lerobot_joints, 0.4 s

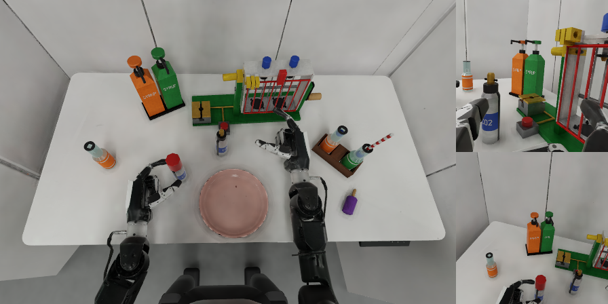R joints -7 -1 0 2 8 2 0, 485 -134 130, 46 88 13, 88 -47 6, 99, tips 0 87 186, 2 211 176, 0 118 110, -25 125 117, -49 124 113. L joints 12 15 -21 -19 -9 9 25, 367 138 81, 55 -83 1, 83 55 -1, 58, tips 6 111 192, 5 187 187, 10 119 114, 34 124 118, 58 125 113. Camera 151 2 717, 40 -3 -92, -2 -100 3
{"right_j1.pos": -7.5, "right_j2.pos": -1.4, "right_j3.pos": -0.5, "right_j4.pos": 2.2, "right_j5.pos": 8.1, "right_j6.pos": 2.2, "right_j7.pos": 0.4, "right_grip.pos": 100, "right_thumb_x.pos": 0.3, "right_thumb_y.pos": 87.5, "right_thumb_z.pos": 185.6, "right_index_x.pos": 2.1, "right_index_y.pos": 210.9, "right_index_z.pos": 175.8, "right_middle_x.pos": 0.3, "right_middle_y.pos": 117.5, "right_middle_z.pos": 110.1, "right_ring_x.pos": -24.8, "right_ring_y.pos": 124.8, "right_ring_z.pos": 116.8, "right_little_x.pos": -48.8, "right_little_y.pos": 123.8, "right_little_z.pos": 113.4, "left_j1.pos": 12.3, "left_j2.pos": 15.3, "left_j3.pos": -21.5, "left_j4.pos": -18.9, "left_j5.pos": -9.2, "left_j6.pos": 8.8, "left_j7.pos": 24.8, "left_grip.pos": 60, "left_thumb_x.pos": 6.2, "left_thumb_y.pos": 110.6, "left_thumb_z.pos": 192.1, "left_index_x.pos": 5.4, "left_index_y.pos": 187.3, "left_index_z.pos": 186.7, "left_middle_x.pos": 9.7, "left_middle_y.pos": 119.3, "left_middle_z.pos": 113.6, "left_ring_x.pos": 34.5, "left_ring_y.pos": 124.1, "left_ring_z.pos": 117.9, "left_little_x.pos": 58.3, "left_little_y.pos": 125.3, "left_little_z.pos": 112.7}

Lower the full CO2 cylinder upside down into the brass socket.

{"right_j1.pos": -7.5, "right_j2.pos": -1.4, "right_j3.pos": -0.5, "right_j4.pos": 2.2, "right_j5.pos": 8.1, "right_j6.pos": 2.2, "right_j7.pos": 0.4, "right_grip.pos": 100, "right_thumb_x.pos": 0.3, "right_thumb_y.pos": 87.5, "right_thumb_z.pos": 185.6, "right_index_x.pos": 2.1, "right_index_y.pos": 210.9, "right_index_z.pos": 175.8, "right_middle_x.pos": 0.3, "right_middle_y.pos": 117.5, "right_middle_z.pos": 110.1, "right_ring_x.pos": -24.8, "right_ring_y.pos": 124.8, "right_ring_z.pos": 116.8, "right_little_x.pos": -48.8, "right_little_y.pos": 123.8, "right_little_z.pos": 113.4, "left_j1.pos": 9.5, "left_j2.pos": 12.7, "left_j3.pos": -22.9, "left_j4.pos": -17.3, "left_j5.pos": -7.3, "left_j6.pos": 10.2, "left_j7.pos": 25.9, "left_grip.pos": 66, "left_thumb_x.pos": 6.1, "left_thumb_y.pos": 111.2, "left_thumb_z.pos": 192.0, "left_index_x.pos": 5.4, "left_index_y.pos": 186.8, "left_index_z.pos": 186.6, "left_middle_x.pos": 9.7, "left_middle_y.pos": 119.3, "left_middle_z.pos": 113.6, "left_ring_x.pos": 34.5, "left_ring_y.pos": 124.1, "left_ring_z.pos": 117.9, "left_little_x.pos": 58.3, "left_little_y.pos": 125.3, "left_little_z.pos": 112.7}
